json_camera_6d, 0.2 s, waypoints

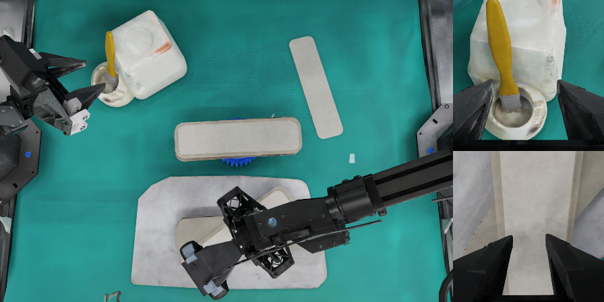R 46 145 725, -1 21 98, -60 -79 16, 26. L -241 -133 706, 63 -47 61, 67 73 -13, 50. Camera 811, 0 -20 -98
{"right": {"position": [0.046, 0.145, 0.725], "rotation": [-0.803, 0.581, -0.130, -0.596, -0.786, 0.164], "gripper": 0.026}, "left": {"position": [-0.241, -0.133, 0.706], "rotation": [0.387, -0.493, -0.779, 0.669, 0.731, -0.131], "gripper": 0.050}}

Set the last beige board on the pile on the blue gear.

{"right": {"position": [0.066, 0.124, 0.720], "rotation": [-0.808, 0.565, -0.168, -0.588, -0.791, 0.167], "gripper": 0.024}, "left": {"position": [-0.231, -0.109, 0.704], "rotation": [0.415, -0.521, -0.746, 0.665, 0.733, -0.142], "gripper": 0.024}}
